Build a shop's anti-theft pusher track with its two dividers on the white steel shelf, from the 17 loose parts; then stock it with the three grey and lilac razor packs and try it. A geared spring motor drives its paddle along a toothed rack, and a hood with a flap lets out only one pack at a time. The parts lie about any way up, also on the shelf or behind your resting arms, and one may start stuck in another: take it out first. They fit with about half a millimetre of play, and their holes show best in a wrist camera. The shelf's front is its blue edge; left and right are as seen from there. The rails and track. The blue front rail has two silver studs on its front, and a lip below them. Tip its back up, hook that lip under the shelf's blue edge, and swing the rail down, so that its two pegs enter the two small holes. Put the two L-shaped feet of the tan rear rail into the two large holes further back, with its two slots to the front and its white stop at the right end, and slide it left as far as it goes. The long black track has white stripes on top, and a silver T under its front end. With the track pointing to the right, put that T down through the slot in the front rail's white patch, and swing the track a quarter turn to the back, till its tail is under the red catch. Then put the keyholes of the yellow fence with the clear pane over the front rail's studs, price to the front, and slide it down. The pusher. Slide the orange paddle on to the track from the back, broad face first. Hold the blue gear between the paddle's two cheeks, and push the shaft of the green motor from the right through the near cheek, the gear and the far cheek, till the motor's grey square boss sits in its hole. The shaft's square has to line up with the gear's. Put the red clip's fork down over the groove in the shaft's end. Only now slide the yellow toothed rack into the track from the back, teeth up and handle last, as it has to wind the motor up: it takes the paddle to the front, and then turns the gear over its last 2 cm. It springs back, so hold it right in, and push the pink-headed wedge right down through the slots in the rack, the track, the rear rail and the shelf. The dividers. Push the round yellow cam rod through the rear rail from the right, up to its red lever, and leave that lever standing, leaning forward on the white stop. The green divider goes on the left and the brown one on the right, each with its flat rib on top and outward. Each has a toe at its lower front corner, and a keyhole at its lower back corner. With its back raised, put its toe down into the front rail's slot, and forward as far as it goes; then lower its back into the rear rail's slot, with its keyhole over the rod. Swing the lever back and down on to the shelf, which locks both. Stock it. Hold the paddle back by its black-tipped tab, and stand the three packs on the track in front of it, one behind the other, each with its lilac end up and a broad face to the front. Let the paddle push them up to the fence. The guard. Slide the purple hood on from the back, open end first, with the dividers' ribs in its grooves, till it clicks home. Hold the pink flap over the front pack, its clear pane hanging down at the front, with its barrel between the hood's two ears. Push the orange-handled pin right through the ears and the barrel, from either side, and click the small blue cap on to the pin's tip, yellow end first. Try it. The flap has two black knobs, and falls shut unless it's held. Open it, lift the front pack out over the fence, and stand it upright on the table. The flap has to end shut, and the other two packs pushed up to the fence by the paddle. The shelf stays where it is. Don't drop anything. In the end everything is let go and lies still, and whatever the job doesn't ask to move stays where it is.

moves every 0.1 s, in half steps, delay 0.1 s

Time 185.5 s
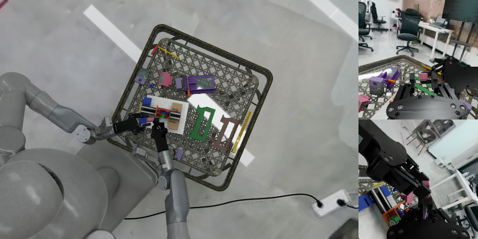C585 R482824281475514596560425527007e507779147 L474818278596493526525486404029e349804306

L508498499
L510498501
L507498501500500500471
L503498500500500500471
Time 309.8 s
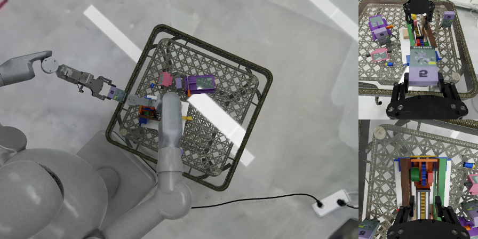C585 R481843292474597505520500598036e498760212 L433829308582549470465501406050e310769301

R496514499
R493524499
R491528498
R494518498
R498516499e492492509
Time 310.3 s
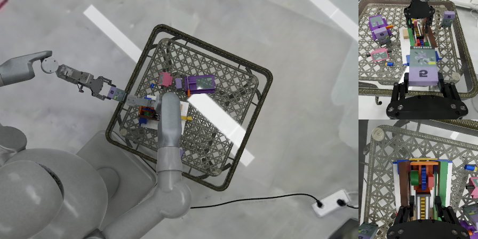C585 R479847293474596506520500598036e497760213 L433829308582549470465501406050e310769301

R498516499e491488511
R498518496
R497522495
R495526493
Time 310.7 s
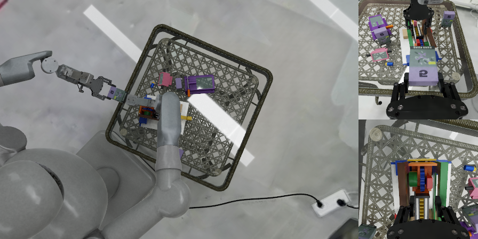C585 R479847294474596506520499598035e496759214 L433829308582549470465501406050e310769301

R492532493
R492530491
R492528491497498500494e493502508
R496526486497500500494e497500503
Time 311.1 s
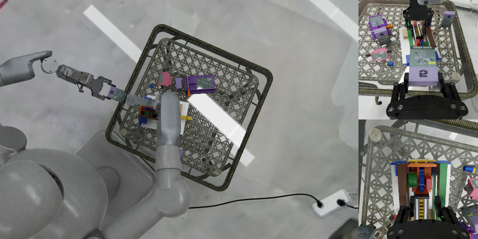C585 R479847294474596507520498598034e496759214 L433829308582549470465501406050e310769301

R498522485496498499489
R496520480493498499489
R497518479493498499489
R497516482494498500489
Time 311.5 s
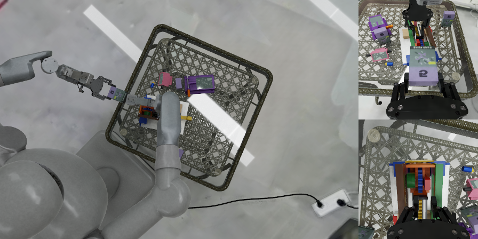C585 R479848294474596508520498598018e496758214 L433829308582549470465501406050e310769301

R497516482494498500490
R500506494498500499492
R501504496498500499494
R503504497498500499495
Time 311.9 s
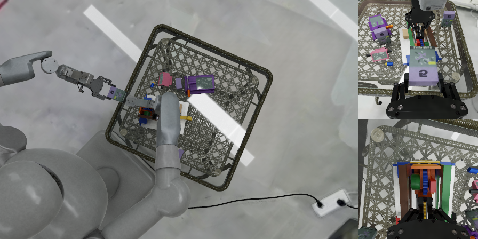C585 R478849292473596505520500598004e496759214 L433829308582549470465501406050e310769301

R503502497
hold
R501502496
R501502496
R503502497500500500504
R503502497
R503502497
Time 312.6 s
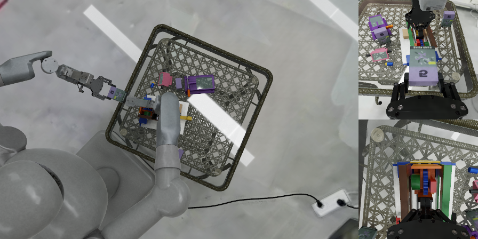C585 R478850292473596505520500598000e496758214 L433829308582549470465501406050e310769301

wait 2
R501482498500494497514
R501462498501488496514
R501466498505474494511
R503484497507466492500
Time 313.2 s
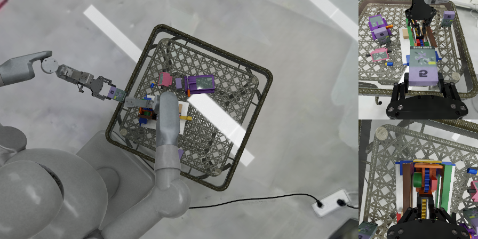C585 R478845292475597504510498599013e496756214 L433829308582549470465501406050e310769301

R501496493504464493500
R500498494504462490500e488478511
R498500496504462490500e487476512
R501498496505462491500
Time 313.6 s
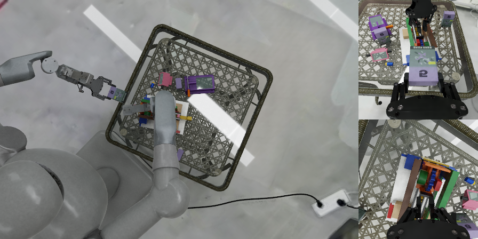C585 R478844291479598502486495599013e495753215 L433829308582549470465501406050e310769301

R501498496505464491500
R500500497505464491500
R500500497505462491500
R498500496505462491500
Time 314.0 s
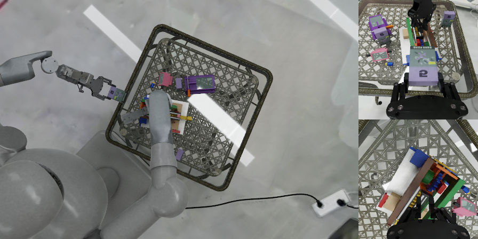C585 R478844290484599501460493591013e494750215 L433829308582549470465501406050e310769301

R498500496506462490500
R498500496505462491500
R498500496505462491500
R500500497505464491500
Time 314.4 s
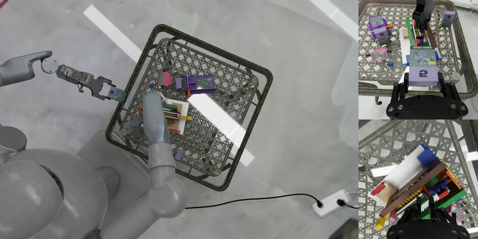C585 R478845290491600502434493575013e493748215 L433829308582549470465501406050e310769301

R498500496505464491500
R501500496505462491500
R500500494505462491500
R502502494505464491500
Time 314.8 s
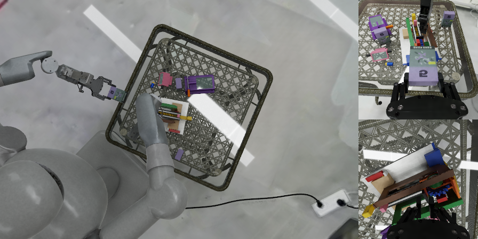C585 R478845289496600504416495553013e494747215 L433829308582549470465501406050e310769301

R500502494505464491500
R498500496504464493500e515512486
R497498497505464494500e516516485
R495502496505464494500
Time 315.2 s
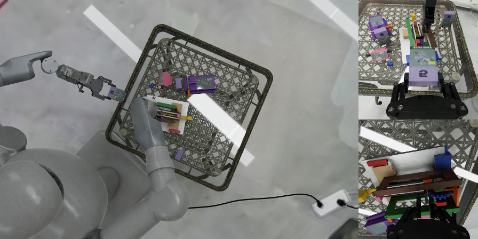C585 R478845289501600508404499529013e495747213 L433829308582549470465501406050e310769301

R497502495503478497500
R497502497
hold
hold
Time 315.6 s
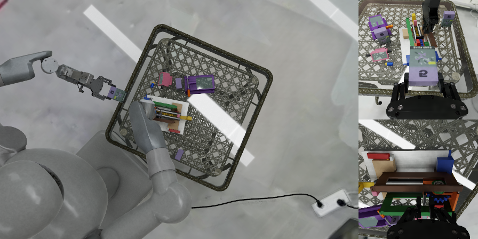C585 R478845288502600509402500520013e496749212 L433829308582549470465501406050e310769301

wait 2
R500506500
R500512503
R500512503
R500514503
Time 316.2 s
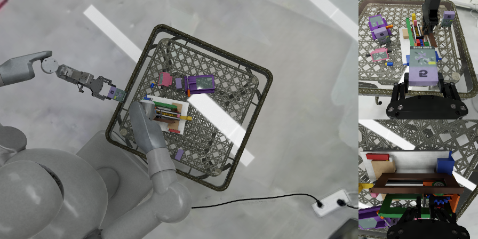C585 R478847288501600509402500519013e497750212 L433829308582549470465501406050e310769301

R500514503
R500514503
R500514503
R500516503
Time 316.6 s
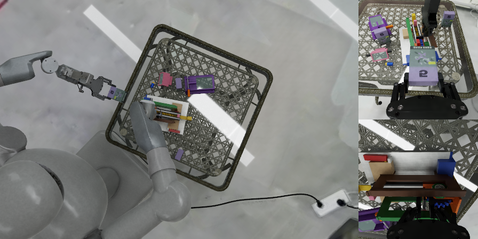C585 R478849288501600509402500519013e496751213 L433829308582549470465501406050e310769301

R500514503
R500514503
R502516504
R502514501
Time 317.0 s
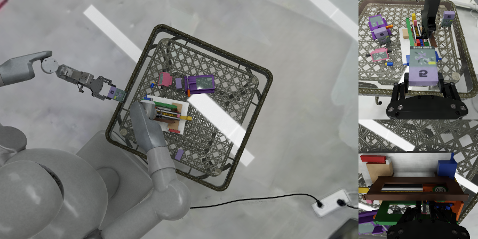C585 R478851289501600509402500519013e496753213 L433829308582549470465501406050e310769301

R502512501
R500512503
R500508503
hold
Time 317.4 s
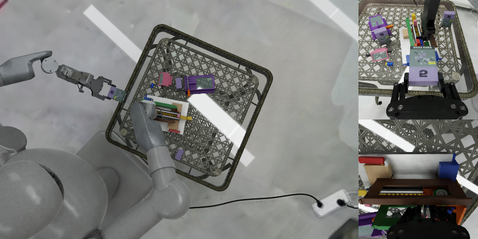C585 R478854289501600509402500519013e496754214 L433829308582549470465501406050e310769301

hold
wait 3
R500500500501500498495
R500500500501500498495
R500500497500500500494
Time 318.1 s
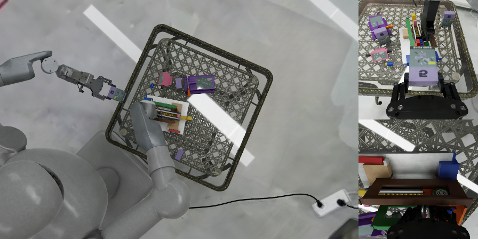C585 R478854289502600510402500520010e496754214 L433829308582549470465501406050e310769301

R503500497500500500495
R501500498500500500495
hold
hold
hold
R500498500500500500504
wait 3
R503498500
R506498500
R508498499
R511498499
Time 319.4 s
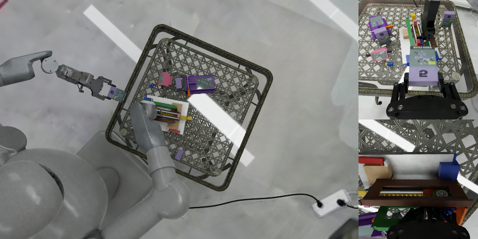C585 R478854289502600509402500519005e496754213 L433829308582549470465501406050e310769301

R517498499
R520500499
R523500498
R523500498
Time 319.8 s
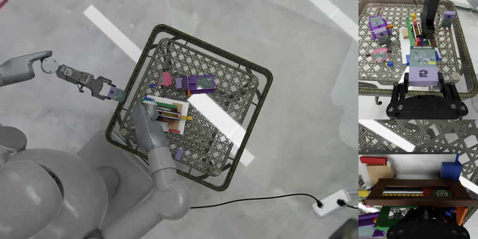C585 R479854289501600509402499519005e497754213 L433829308582549470465501406050e310769301

R523500498
R521498497
R521498497
R521500497
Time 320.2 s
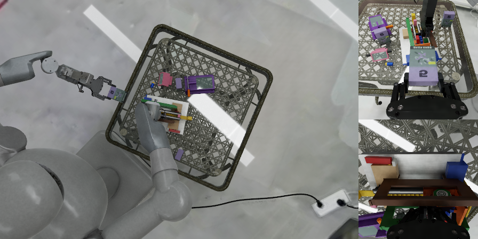C585 R482854288501600509402499519005e497754212 L433829308582549470465501406050e310769301

R524500497
R524500497e500488497
R518498497e497488500
R516498500
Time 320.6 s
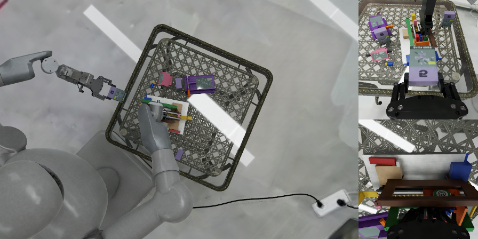C585 R484854288500600510402499519005e498754211 L433829308582549470465501406050e310769301

R513498501
R510498501
R508500499
R508500499
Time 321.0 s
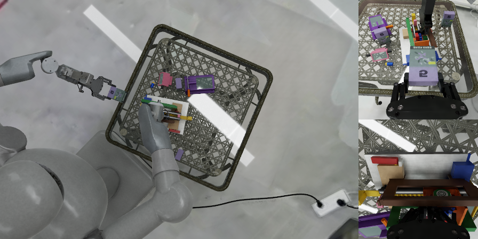C585 R485854288501600509402499519005e498753211 L433829308582549470465501406050e310769301

R508498499
R508498499
R508500499
R507500501
R507498501
R508498499
R508500499
R507500501
R507498501
R508498499
R508500499
R507500501
R507498501
R507498501
R508500499
R508500499
R507498501
R507498501
R507500501
R510500501
R513498501
R517498499
R518500497
R523500498
R524498497
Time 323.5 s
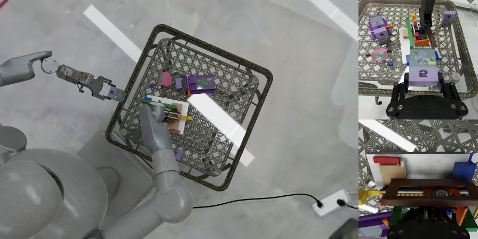C585 R486854287501600509402499519005e498753211 L433829308582549470465501406050e310769301

R524498497e498488499
R525500495e497486500
R528498498
R532498496
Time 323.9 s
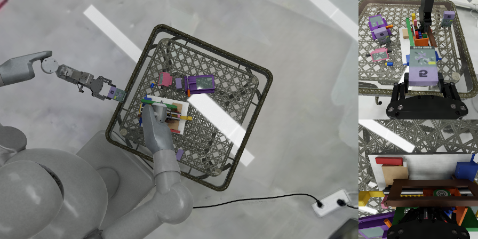C585 R488854287500600510402498519005e498752211 L433829308582549470465501406050e310769301

R532498496
R527498497
R524498497
R524498497e497488500
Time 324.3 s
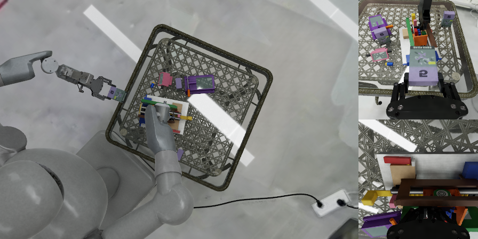C585 R491854286501600509402499519005e498752210 L433829308582549470465501406050e310769301

R521498497e496488502
R520498499
R513498501
R510498501
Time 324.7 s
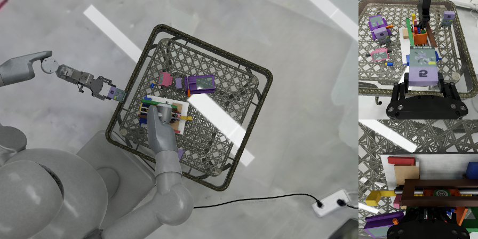C585 R493854286501600509402499519005e498750210 L433829308582549470465501406050e310769301

R510498501
R510498501
R508498499
R508498499
R507498501
R507498501
R507498501
R507498501
R507498501
R504498501
R504498501
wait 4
R506500500
R508500499
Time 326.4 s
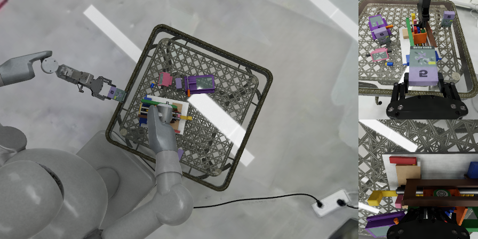C585 R494854286502600509402500519005e498750210 L433829308582549470465501406050e310769301

R510502498
R511502496
R511502496
R514502496
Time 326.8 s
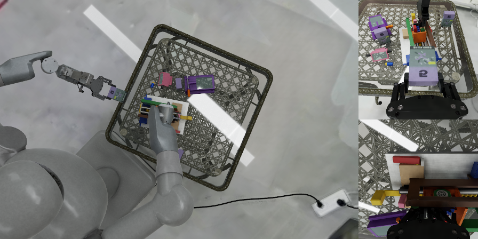C585 R496854286502600510402500519005e498750210 L433829308582549470465501406050e310769301

R514502496
R515500495e500494500
R514502496e499492502
R514500496
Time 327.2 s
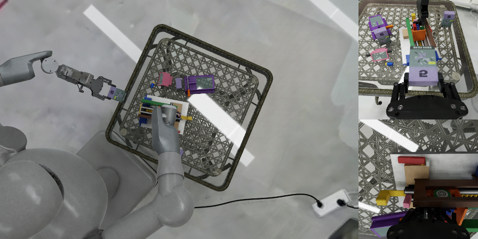C585 R498854285502600510402500520005e499750209 L433829308582549470465501406050e310769301

R513500498
R511500496
R514502496
R514502496
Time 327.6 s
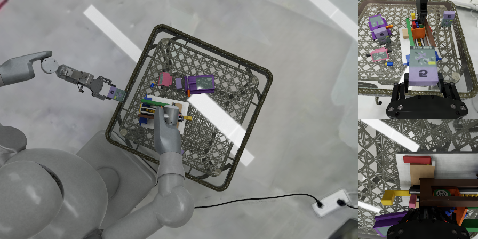C585 R501854285502600510402500519005e499750209 L433829308582549470465501406050e310769301

R511502496
R504502498
hold
hold
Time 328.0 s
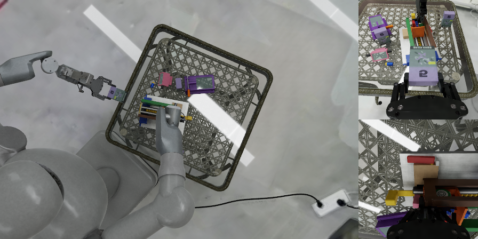C585 R502854284502600510402500519005e499750209 L433829308582549470465501406050e310769301

hold
L504490498510512498490
L505482497521522494490
L514476499526526491490
L514482496526526491490
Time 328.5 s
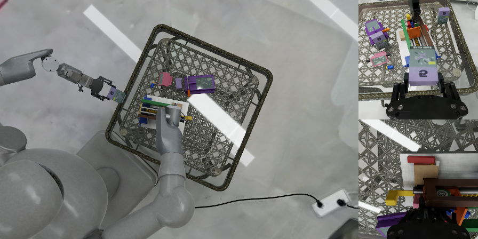C585 R502854284502600509402500519005e499750209 L434828307579551466455510411050e311770302

L517482496525526490490
L517484496526526491490
L520486496526526491490
L518486495525526490490
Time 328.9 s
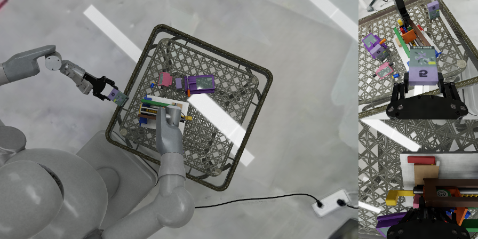C585 R502854284502600509402500520005e499750209 L436826306575554461440529425050e314774304

L518486495525526490490
L518488495526526491490
L520488496526526491490
L520488496525526493490
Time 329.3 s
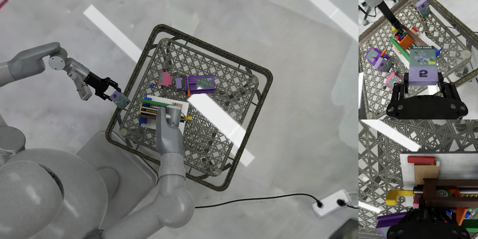C585 R502854284502600509402500520005e499750209 L438824304570557457429545445050e318777306

L520488496525526493490
L519486493525526490490
L519488493525526490490
L518490495526528491490
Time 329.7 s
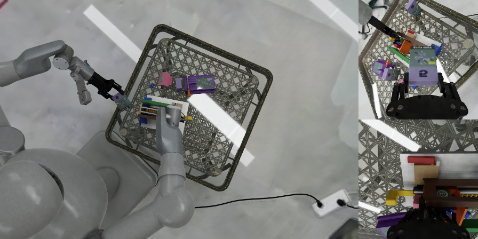C585 R502854284502600509402500520005e499750209 L442823303564563455423558472050e325781309

L521490494526528491490
L521490494526526491490
L518492492525526493490
L518492492525526493490
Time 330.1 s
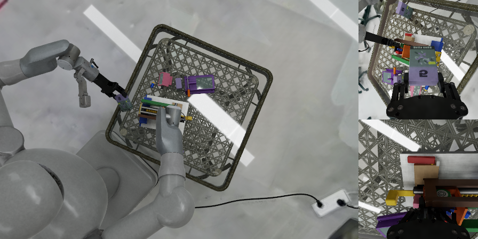C585 R502854284502600509402500520005e499750209 L444822302559567456424565496050e330783311

L519492493526526491490
L518492492526528491490
L518494492525528493490
L519494493525526493490e528486514
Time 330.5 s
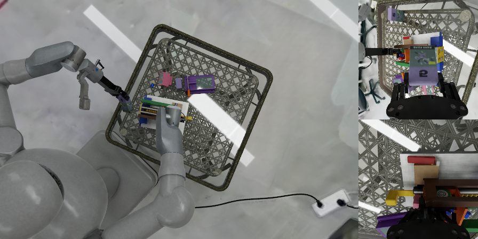C585 R502854284502600509402500520005e499750209 L447821301554573458429567524050e335784313

L518494492525526493490e525480514
L517492493526526491490
L519492493526528491490
L519494490525528493490
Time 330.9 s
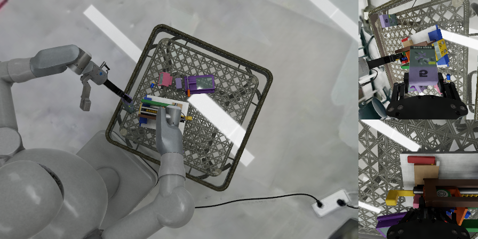C585 R502854284502600509402500520005e499750209 L451821300550578462441563552050e341782315

L518496492525526493490
L518496492525526493490e522486508
L518494489525528493490e523482510
L518494492526528491490
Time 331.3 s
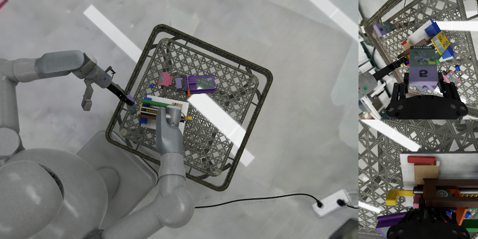C585 R502854284502600509402500520005e499750209 L454821299547582468456553572050e346781316

L519496490526528491490
L519496487525528493490
L519498487524528491490
L519498487524526491490e520496504
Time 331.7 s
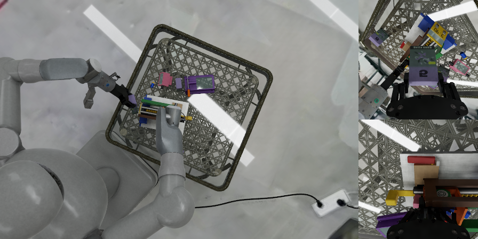C585 R502854284502600509402500520005e499750209 L457821298546585475472541587050e350781317

L517500486524526491490e519494503
L516500490525528493490
L516502488525528493490
L516502490527528494490
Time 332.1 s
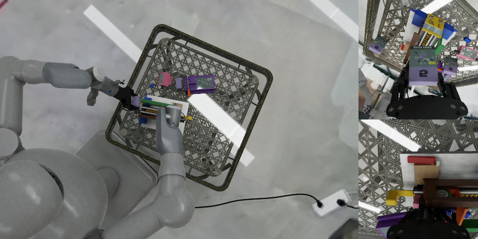C585 R502854284502600509402500520005e499750209 L461822296547586482495523597050e354779318

L516504490527528494490
L515506492528526492490
L511514491518520495490
L506518490510514498490e505478504
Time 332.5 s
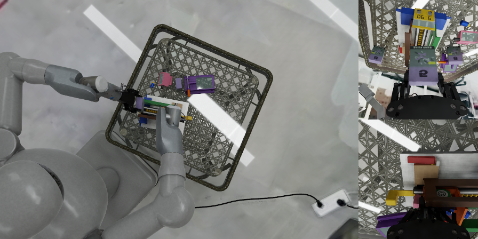C585 R502854284502600509402500520005e499750209 L464823295549587489513506599050e356774319

L504520493507508498490e503470505
L504512501510506498490
L504512501507506498490
L503506497
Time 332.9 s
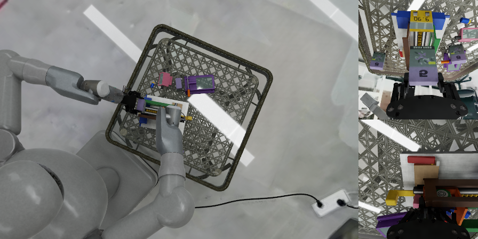C585 R502854284502600509402500520005e499750209 L464827294549587491517501599050e357771319

L501508496e502466504
L500510497e502460504
L499504507
L500502503
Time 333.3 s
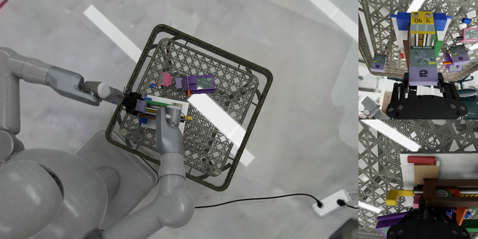C585 R502854284502600509402500520005e499750209 L465829294549587490518501598050e357767320

hold
Le503484500
Le503484500
L500498503
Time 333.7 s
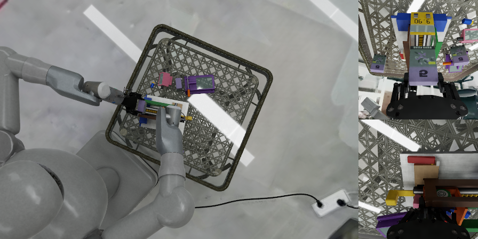C585 R502854284502600509402500520005e499750209 L465829294549587490518500598050e357766320

L502498501
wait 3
L503500500
L503504500
L503510500499502502490
L503514500e507480501
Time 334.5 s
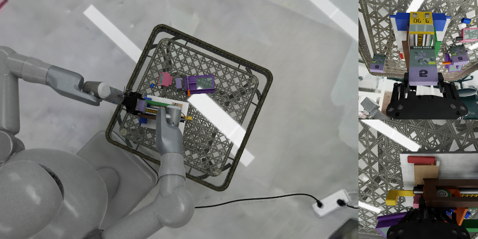C585 R502854284502600509402500520005e499750209 L465830294549587490519501598050e357765320

L501516498e507478501
L500512503
L500510500
L500512500
